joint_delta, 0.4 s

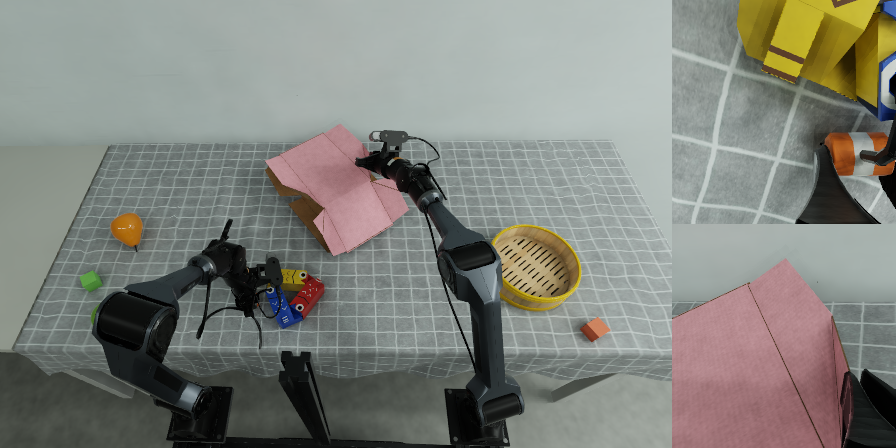R joints 16 132 -112 18 15 -3, 617 -85 150, 81 32 -49, 21 -94 -26, 2. L joints -16 90 -46 -1 48 57, 246 224 24, -1 1 -100, -95 -30 0, 31. Camera -154 -21 939, 57 3 -82, 2 -100 -2

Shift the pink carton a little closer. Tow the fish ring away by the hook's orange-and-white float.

R515512428491576414498 L616494493498529681469
